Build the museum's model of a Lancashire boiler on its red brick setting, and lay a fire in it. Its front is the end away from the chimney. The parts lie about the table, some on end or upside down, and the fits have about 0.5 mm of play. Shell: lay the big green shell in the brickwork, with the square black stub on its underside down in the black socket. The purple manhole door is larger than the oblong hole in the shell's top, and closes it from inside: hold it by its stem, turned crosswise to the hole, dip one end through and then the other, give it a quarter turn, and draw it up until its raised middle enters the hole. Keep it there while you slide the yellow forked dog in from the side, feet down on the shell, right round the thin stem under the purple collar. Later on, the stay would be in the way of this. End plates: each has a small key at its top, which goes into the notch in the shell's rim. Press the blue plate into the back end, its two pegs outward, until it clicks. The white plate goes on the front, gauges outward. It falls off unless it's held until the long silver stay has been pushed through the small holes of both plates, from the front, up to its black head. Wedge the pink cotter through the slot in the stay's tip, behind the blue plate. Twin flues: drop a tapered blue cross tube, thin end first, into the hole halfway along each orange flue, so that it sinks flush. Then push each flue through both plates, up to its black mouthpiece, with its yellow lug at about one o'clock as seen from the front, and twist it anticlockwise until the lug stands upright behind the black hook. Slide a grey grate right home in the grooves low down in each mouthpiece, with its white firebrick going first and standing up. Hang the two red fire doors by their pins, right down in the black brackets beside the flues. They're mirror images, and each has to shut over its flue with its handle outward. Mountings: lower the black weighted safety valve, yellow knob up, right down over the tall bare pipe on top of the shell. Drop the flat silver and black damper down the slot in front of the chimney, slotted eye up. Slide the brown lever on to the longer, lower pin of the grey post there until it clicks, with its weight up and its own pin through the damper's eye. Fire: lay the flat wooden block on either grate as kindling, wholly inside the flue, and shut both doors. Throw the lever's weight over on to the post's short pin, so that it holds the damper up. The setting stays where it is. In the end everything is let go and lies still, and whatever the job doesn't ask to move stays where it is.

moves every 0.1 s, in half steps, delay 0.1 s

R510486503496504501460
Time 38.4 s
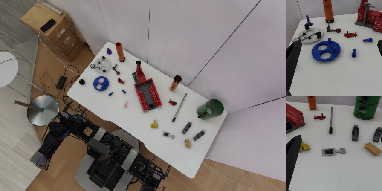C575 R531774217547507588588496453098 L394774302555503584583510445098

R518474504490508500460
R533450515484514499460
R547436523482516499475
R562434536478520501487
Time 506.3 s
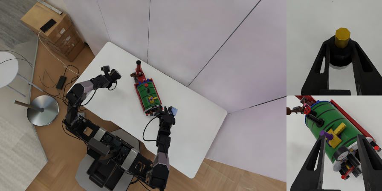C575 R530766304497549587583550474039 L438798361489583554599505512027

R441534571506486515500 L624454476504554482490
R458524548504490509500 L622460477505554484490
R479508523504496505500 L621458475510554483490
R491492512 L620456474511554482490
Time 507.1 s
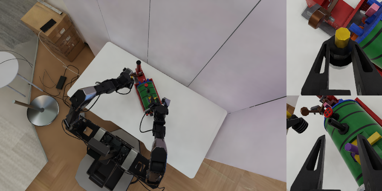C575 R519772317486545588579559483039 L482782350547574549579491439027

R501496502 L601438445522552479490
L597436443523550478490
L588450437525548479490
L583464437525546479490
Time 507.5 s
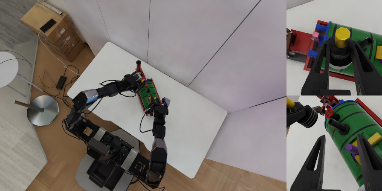C575 R519771317486544589579559483039 L501771341571560538551494414027

L553488454518530487490
L527508475508516494490
L510512490503506498490
L505508496
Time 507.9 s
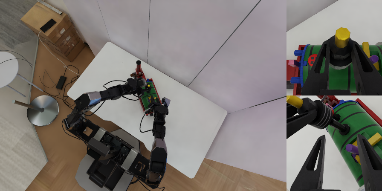C575 R519771317486544589579559483039 L510769333581551529534500406027

L502502496
L502496496
L502494499
L502492499
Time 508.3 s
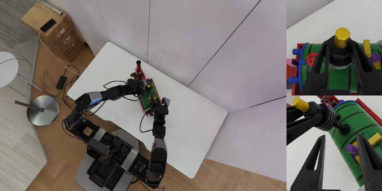C575 R519771317486544589579559483039 L510771333581551529534500406027

L502492499
L502492499
L502494499
L502494499
L500496500
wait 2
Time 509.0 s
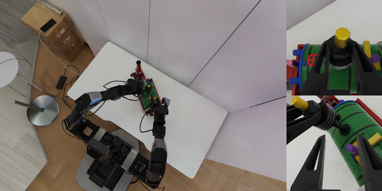C575 R519771317486544589579559483039 L510770333581550529534500406027

hold
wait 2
L500504500
L500508500
L500512500
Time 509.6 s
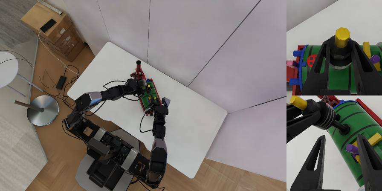C575 R519771317486544589579559483039 L511770333582549529534500406027

L499516498
L499516498
L500516500
L500514500
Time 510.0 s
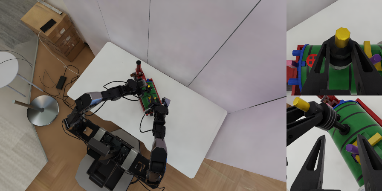C575 R519771317486544589579559483039 L510771333582549529534500406027

L500516500
L500520500
L500524500
L500522500
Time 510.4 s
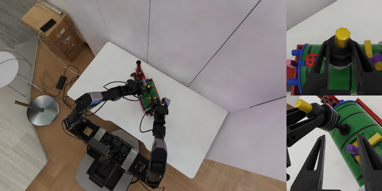C575 R519771317486544589579559483039 L510773333582549530534500406027

L500522500
L500522500
L500520500
L500522500
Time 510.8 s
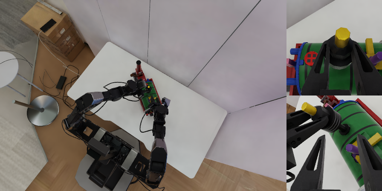C575 R519771317486544589579559483039 L510775333582549530534500406027

L500524500
L500520500
L500522500
L500522500
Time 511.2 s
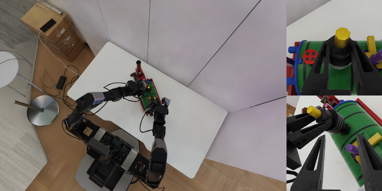C575 R519771317486544589579559483039 L510777333582549530534500406027

L500520500
L500522500
L500524500
L500522500
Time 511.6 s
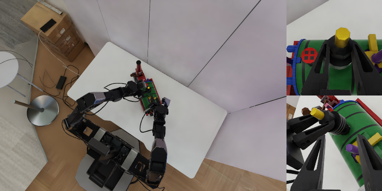C575 R519771317486544589579559483039 L510779333582549530534500406027

L500516500
L500512500
L500508500
L500508500
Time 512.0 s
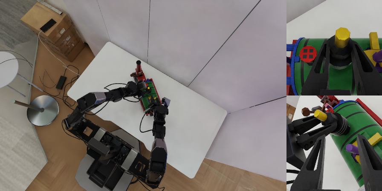C575 R519771317486544589579559483039 L510781333582549529534500406027

L500508500
L500504500
hold
L500502500498500501514
L500502500498500501514
L500502500500500500512
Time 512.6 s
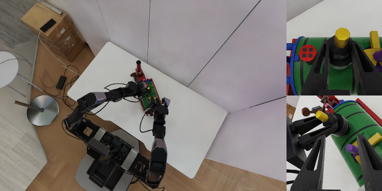C575 R519771317486544589579559483039 L510781333582550529534500406033

hold
hold
hold
hold
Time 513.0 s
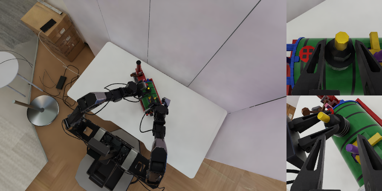C575 R519771317486544589579559483039 L510781333582549529534500406040

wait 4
R514490485501502494520 L484478499500500500520
R529478469500506493520 L472456499500498500520
R552468439495512486512 L439434508498492501511
R568466420491514482500 L414422521498488501500
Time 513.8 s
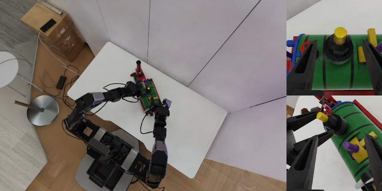C575 R523768313489545589580557481058 L507778332581551529534500406058

R572466402489516481500 L388430533498482504500
R572468392489518481500 L378436533496480505500
R562474382486518481500 L370450529496478508500
R556480377485516479500 L367456526496476508500
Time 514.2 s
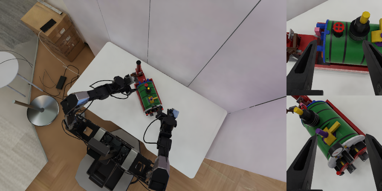C575 R536763294504553585585543469059 L487766337576554537544500410059

R545486372483516480500 L364464518496474508500
R541492370484516482500 L361468510495474506500
R529498367483514483500 L361476500495476506500
R523504366481514484500 L361480493495474506500
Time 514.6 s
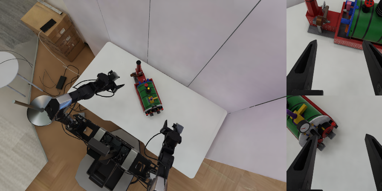C575 R544760270520561577586527457059 L461759341565560547558500418059

R511512367479514485500 L361490480495474506500
R506516366479514485500 L362494475495474506500
R494522370478512487500 L364502464493474508500
R490524376479514488500 L368506459493472508500
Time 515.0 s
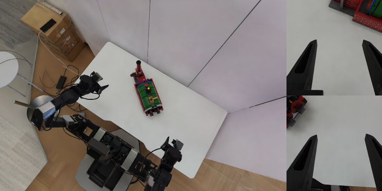C575 R546763245532568565584511447059 L435758337554565554571500429059

R488522410484510492500 L374514447492472506500
R489518438490506493500 L377520441494472505500
R496514471493502498500 L387528434494474505500
R498512484 L396532433494474505500
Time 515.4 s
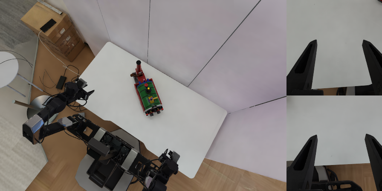C575 R544766229540572557581501442059 L411761327540570559582500443059

R501506494 L426528447495482504500
R500504497 L451520464497486502500
R499504498 L477512482497494502500
L488512491
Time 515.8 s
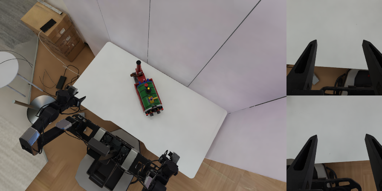C575 R544767227540573556581500441059 L398766318532573560588501453059

L495506496
L498504497
hold
hold
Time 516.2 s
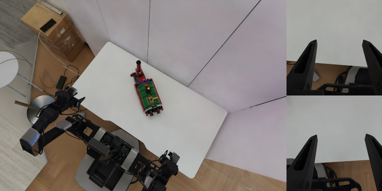C575 R544767227540573556581500441059 L397767318531574560588501453059

hold
hold
hold
hold
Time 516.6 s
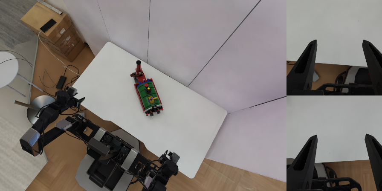C575 R544767227540573555581500441059 L397767317531574560588501453059

hold
hold
hold
hold
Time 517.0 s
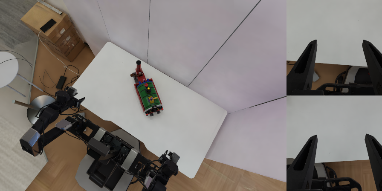C575 R544767227540573555581500441059 L397767317531574560588501453059

hold
hold
hold
